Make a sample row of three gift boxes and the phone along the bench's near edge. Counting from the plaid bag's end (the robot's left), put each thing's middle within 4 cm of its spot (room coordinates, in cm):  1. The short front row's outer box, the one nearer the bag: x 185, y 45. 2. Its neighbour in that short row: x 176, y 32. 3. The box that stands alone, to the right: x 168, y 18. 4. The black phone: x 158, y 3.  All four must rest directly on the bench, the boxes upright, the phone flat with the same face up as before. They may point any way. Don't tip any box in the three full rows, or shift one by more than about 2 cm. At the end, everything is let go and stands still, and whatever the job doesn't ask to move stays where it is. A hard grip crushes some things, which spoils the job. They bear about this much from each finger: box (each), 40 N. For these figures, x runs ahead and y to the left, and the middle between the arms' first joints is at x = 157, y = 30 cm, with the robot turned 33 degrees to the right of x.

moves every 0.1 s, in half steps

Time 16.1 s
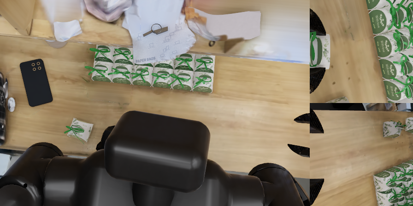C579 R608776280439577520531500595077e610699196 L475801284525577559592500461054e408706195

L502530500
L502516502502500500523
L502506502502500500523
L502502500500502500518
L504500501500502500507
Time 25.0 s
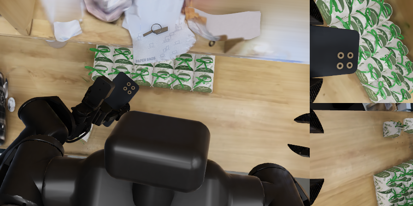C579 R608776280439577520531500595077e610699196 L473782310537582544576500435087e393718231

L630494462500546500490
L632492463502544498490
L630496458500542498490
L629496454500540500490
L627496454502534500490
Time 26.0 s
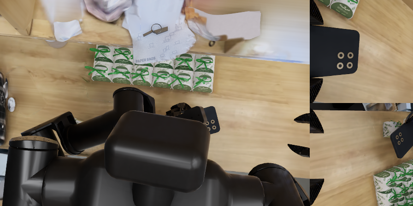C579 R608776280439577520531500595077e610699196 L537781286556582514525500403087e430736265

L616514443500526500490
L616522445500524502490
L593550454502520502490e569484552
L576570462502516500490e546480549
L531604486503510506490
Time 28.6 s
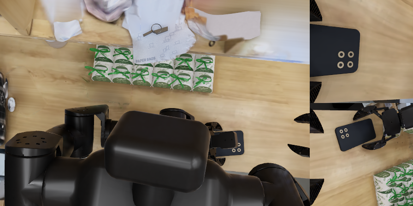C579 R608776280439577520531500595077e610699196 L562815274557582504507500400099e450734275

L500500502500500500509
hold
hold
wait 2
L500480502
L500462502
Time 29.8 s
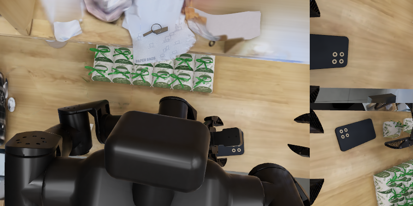C579 R608776280439577520531500595077e610699196 L559789274556583504506501400105e448734276

L494416499
L496442499
L498460500e505496509
L498482498e500494514
L501496506
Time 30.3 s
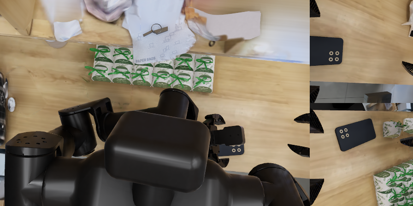C579 R608776280439577520531500595077e610699196 L558777273557582504507500400105e450734276

hold
hold
hold
hold
hold
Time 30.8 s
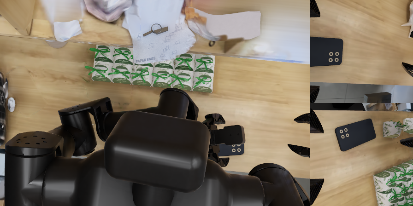C579 R608776280439577520531500595077e610699196 L558778274557582504507500400105e450734276

hold
hold
hold
hold
hold
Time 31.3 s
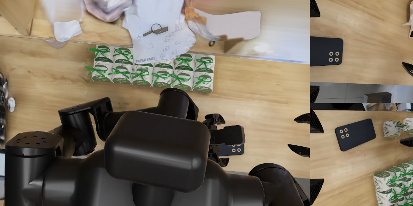C579 R608776280439577520531500595077e610699196 L558778274557582504507500400105e450734276

hold
hold
hold
hold
hold
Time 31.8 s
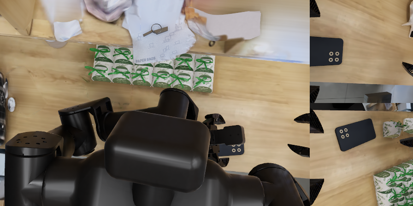C579 R608776280439577520531500595077e610699196 L558778274557582504507500400105e450734276

done
